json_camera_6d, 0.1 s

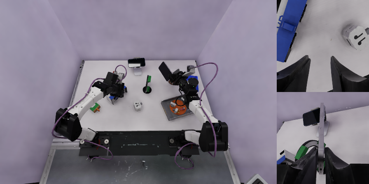R 223 -118 896, -36 -77 52, 82 1 57, 10. L -126 18 928, 32 3 95, 93 17 -32, 33. Camera 951, 0 -52 -85
{"right": {"position": [0.223, -0.118, 0.896], "rotation": [0.447, -0.635, -0.630, 0.819, 0.007, 0.574], "gripper": 0.010}, "left": {"position": [-0.126, 0.018, 0.928], "rotation": [0.167, -0.986, -0.026, 0.934, 0.167, -0.316], "gripper": 0.033}}

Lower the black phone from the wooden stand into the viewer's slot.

{"right": {"position": [0.191, -0.114, 0.860], "rotation": [0.382, -0.694, -0.610, 0.753, -0.148, 0.641], "gripper": 0.000}, "left": {"position": [-0.119, 0.009, 0.917], "rotation": [0.288, -0.946, -0.151, 0.845, 0.325, -0.423], "gripper": 0.034}}
